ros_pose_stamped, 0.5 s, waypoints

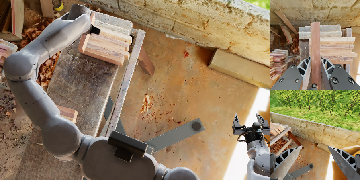R 357 -399 272, 76 30 -57, 38 -92 2, 78. L 472 376 178, 15 8 -99, 8 -99 -7, 20. Camera 55 -26 1646, 17 7 -98, 37 -93 0
right_pose: {position: {x: 0.3570, y: -0.3988, z: 0.2723}, orientation: {x: -0.869, y: -0.176, z: -0.456, w: 0.081}}
right_gripper: {position: 0.0784}
left_pose: {position: {x: 0.4715, y: 0.3765, z: 0.1777}, orientation: {x: -0.996, y: -0.037, z: -0.076, w: 0.039}}
left_gripper: {position: 0.0199}

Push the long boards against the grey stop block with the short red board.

left_pose: {position: {x: 0.4881, y: 0.1899, z: 0.1573}, orientation: {x: -0.988, y: -0.038, z: -0.074, w: 0.134}}
left_gripper: {position: 0.0000}
